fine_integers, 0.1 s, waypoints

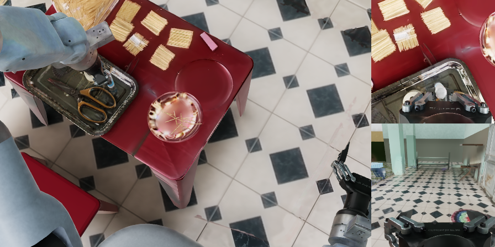R 547 -221 158, 96 11 -24, 12 -99 2, 103. L 402 439 50, 14 -9 -99, -51 -86 1, 18. Camera 122 26 1210, 23 14 -96, 52 -85 0
54677,-22089,15807,-24192,-1655,-19024,10340,40194,43946,4991,29693,-8064,2497,1816

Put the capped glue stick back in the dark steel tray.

54677,-22089,15807,-24192,-1655,-19025,10340,40317,44064,4564,29709,-8011,2594,548
